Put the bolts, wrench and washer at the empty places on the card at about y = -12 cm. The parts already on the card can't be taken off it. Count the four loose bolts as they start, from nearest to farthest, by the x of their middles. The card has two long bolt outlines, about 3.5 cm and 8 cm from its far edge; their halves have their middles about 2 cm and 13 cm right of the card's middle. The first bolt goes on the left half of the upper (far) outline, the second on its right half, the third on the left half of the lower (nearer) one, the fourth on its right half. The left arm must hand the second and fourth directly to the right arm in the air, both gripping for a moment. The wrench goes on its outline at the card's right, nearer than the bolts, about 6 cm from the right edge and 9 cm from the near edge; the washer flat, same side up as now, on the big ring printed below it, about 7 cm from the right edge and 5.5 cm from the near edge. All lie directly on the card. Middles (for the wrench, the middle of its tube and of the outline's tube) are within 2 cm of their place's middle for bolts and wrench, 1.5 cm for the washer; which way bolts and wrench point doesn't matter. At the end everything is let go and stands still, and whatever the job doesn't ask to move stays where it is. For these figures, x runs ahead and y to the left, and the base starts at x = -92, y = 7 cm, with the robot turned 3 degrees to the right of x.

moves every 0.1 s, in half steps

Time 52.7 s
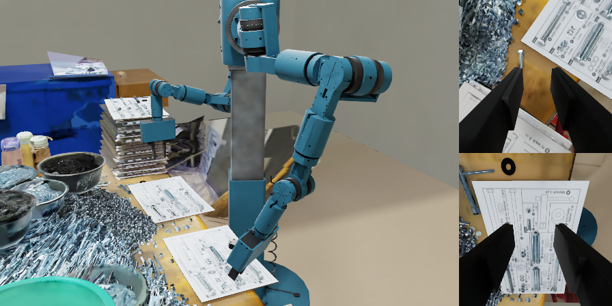C520 R425677740500600500590500544036e492623766 L503683532463590524555501583026e561545514 E500534

B514502497
B509501498
hold
hold
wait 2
L494518496
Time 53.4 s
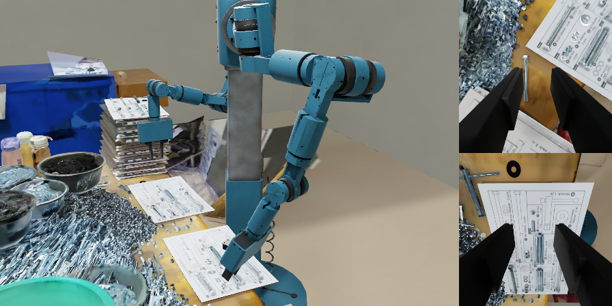C520 R422677739500600500590500543036e489623765 L500683531463590524556501583026e557545513 E500534

L486536492500498500500
L474560485
L470580483500498500500
L476572489
L484558496
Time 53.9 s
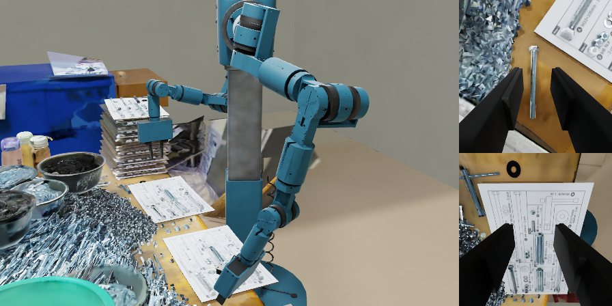C520 R422677739500600500590500543036e489623765 L495702528463590524554500584026e549561513 E500534

L490538500
L494524502
L498512500
hold
hold
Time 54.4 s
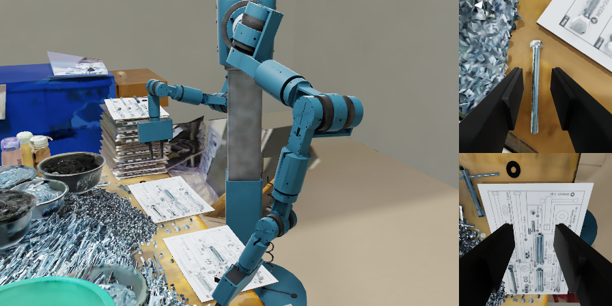C520 R422677739500600500590500543036e489623765 L494706528463590524554500584026e547566514 E500534

hold
L500500500
L500502498
L500504498500502500500
L500504500
L502504500
L502504498500502500500
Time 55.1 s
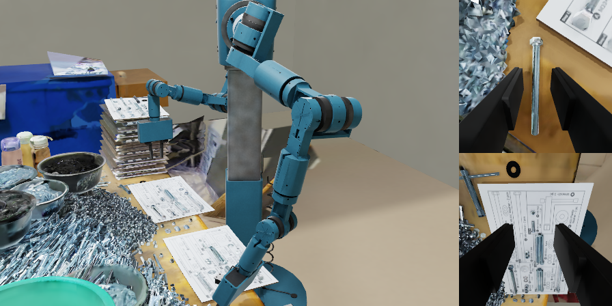C520 R422677739500600500590500543036e489623765 L495707528463590524555500584026e546567514 E500534

L500504498
L500504498
L500504500
L500504500
L500504500
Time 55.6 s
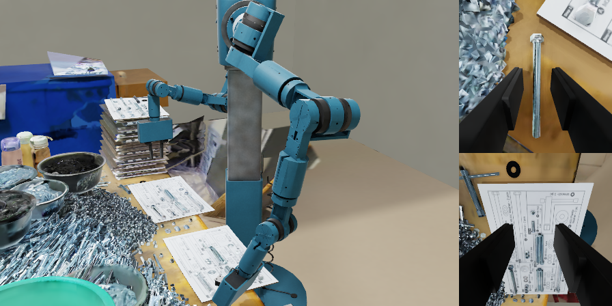C520 R422677739500600500590500543036e489623765 L494709528464590524556500583026e545568514 E500534

L500504500
L500504500
L500504500
L500504500
L500504500
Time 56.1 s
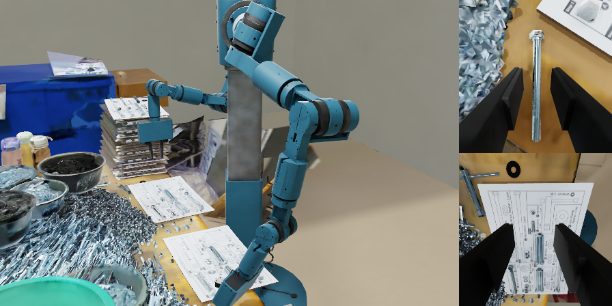C520 R422677739500600500590500543036e489623765 L495710528464590524556500583026e545569514 E500534

L498504500
L498504500
L500504500
hold
hold
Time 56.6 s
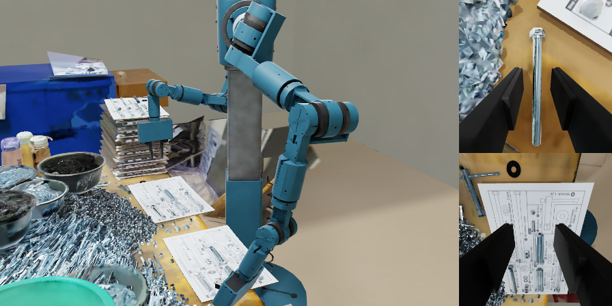C520 R422677739500600500590500543036e489623765 L494711528463590524555500583026e545570514 E500534

hold
hold
hold
L500500500500500500475
L500500500500500500475
L500500502500500500488
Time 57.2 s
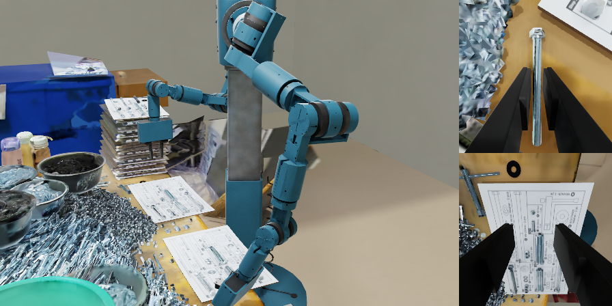C520 R422677739500600500590500543036e489623765 L494711528463590524556501583011e544570514 E500534

L500500500500500500490
L500500500500500500490
L500500500500500500490
L502478500
L502458500
L502454500
L502456500
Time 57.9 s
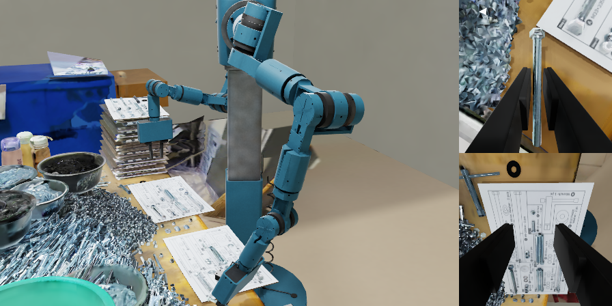C520 R422677739500600500590500543036e489623765 L494703528463590524556501583011e547564513 E500534

L502474498
L502494498
hold
hold
R486512498 L494488516
R472522495 L485476532
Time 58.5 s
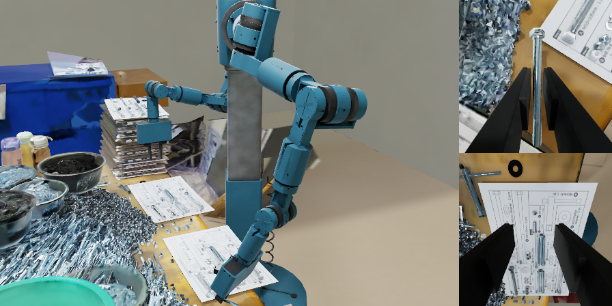C520 R420679739500600500590500544036e487623766 L493700530463590524556501583011e548561513 E500534

R452538491500498498500e445492529 L468472567500504500490
R434554486e425484534 L456474595500508500490
R442542499 L441484609502512502490
R462528499500498500500 L435496616502514502490
R482514498 L435500618502516502490
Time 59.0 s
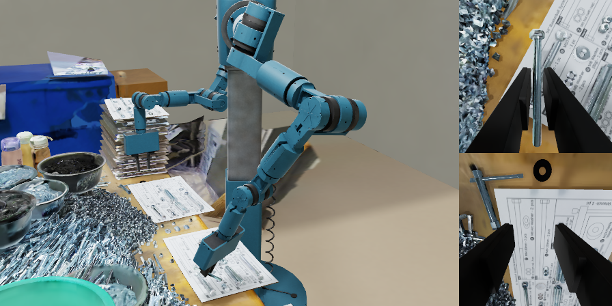C520 R408690737500600500589500545036e475620770 L481696557467590528564500577011e549569516 E500534

Re481498528 L431500620502516502490
Re481498534 L431500620500516502490
R498498506 L433500622502516502490
L431498624502514502490e431578526
L433498622502514502490e427580534
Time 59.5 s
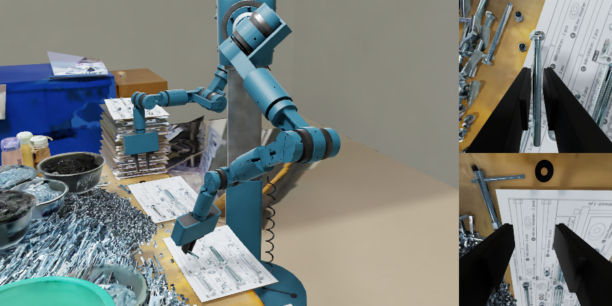C520 R407690737500600500589500545036e472619774 L465698589472590532575500566011e536591524 E500534

Re483496528 L437496624502512502491
Re479496533 L441494626502508502491
R496500508 L441494629502508502491
L443494629502510502491e428578578
L441492631502508502491e426570584
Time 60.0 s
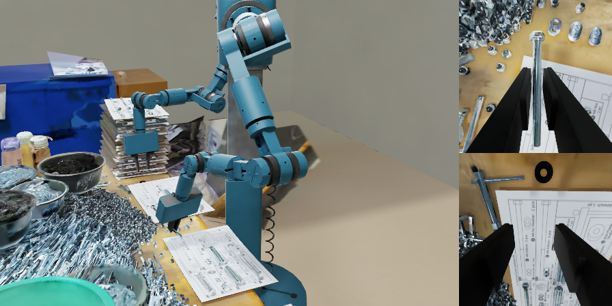C520 R407690737500600500589500545036e470619777 L451697620474590535580500559011e522612540 E500534

Re481494528 L443494629502508502491
Re479494529 L445494629502508502491
R498500506 L445494627500508500491
L445494629502508500491e449546627
L445492629502508502491e459538633
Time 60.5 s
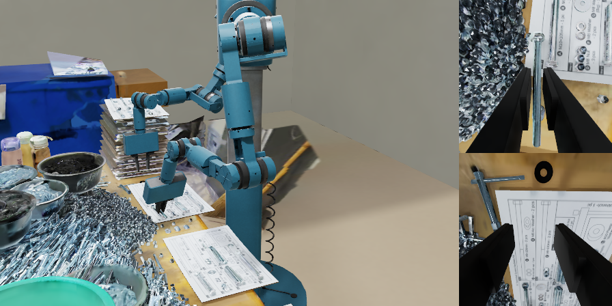C520 R408690737501600500589500545036e468618780 L436697657477590537585500553010e503627572 E500534

L447494631502508500491
Re483492524 L447492631502508500491
Re481492524 L445494625500508502491e457504631
R498498506 L447494625502508502491e463494635
L457506609502504500491
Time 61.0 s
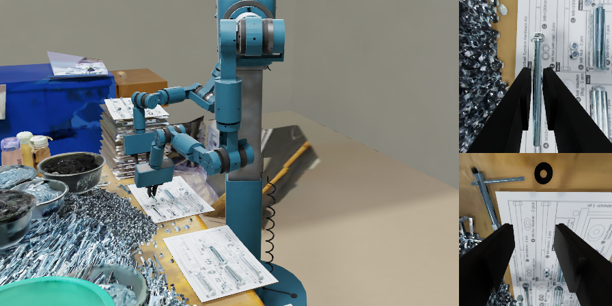C520 R407690737500600500590500545036e466618783 L422697691480590539589500546010e490629605 E500534

L462520587500504500491
L472534563
Re486492518 L479542546
Re484492518 L487536528
L494528514
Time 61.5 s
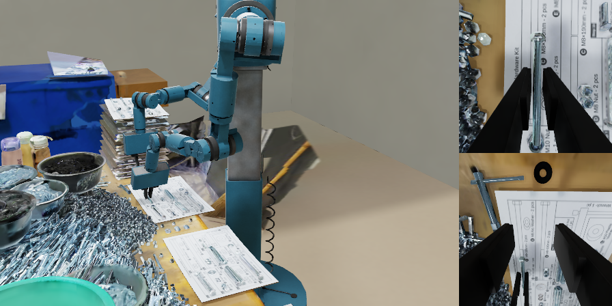C520 R408690737501600500589500545036e465617785 L417707704480590540589500545010e482625619 E500534

L496516506
L500506502
L500502500
hold
hold
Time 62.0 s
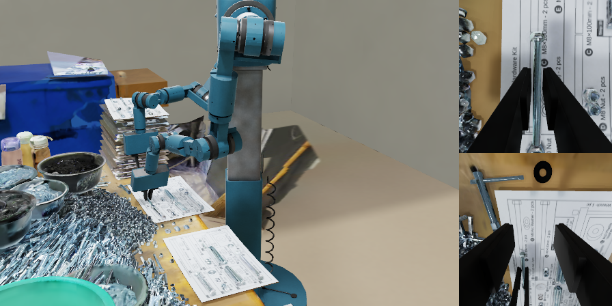C520 R408690737501600500589500545036e464617786 L417709705480590539589500545010e481625620 E500534

hold
hold
hold
L500498500500500500514
L500500500500500500512
L498500500500500500505
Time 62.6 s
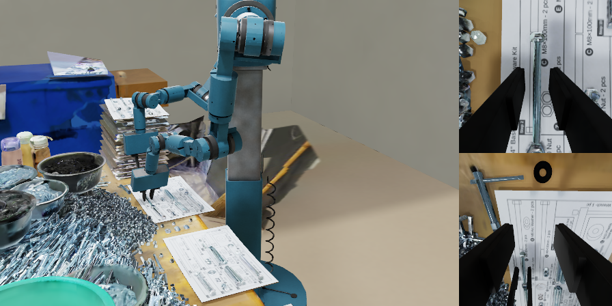C520 R408690737501600500589500545036e464617786 L416709704480590539589500545022e482625620 E500534

hold
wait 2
L502484500
L502470498
L507464474
L511460448
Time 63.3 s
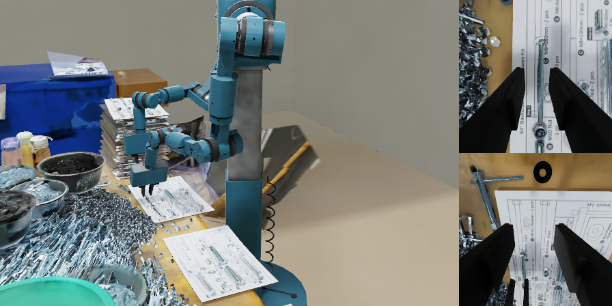C520 R408690737501600500589500545036e464617786 L417702701480590539589500545022e483626615 E500534

L522476414500502500500
L528492391
L531500379500504500500
L531498379e552508405
L531498377e556502409
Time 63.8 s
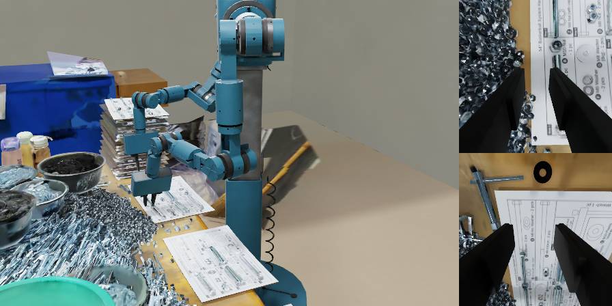C520 R408690737501600500589500545036e464617786 L423699674481590540591501542022e493630592 E500534

L531500379498502500500
L531500377
L531498377500502500500
L531498377
L531498377498502498500
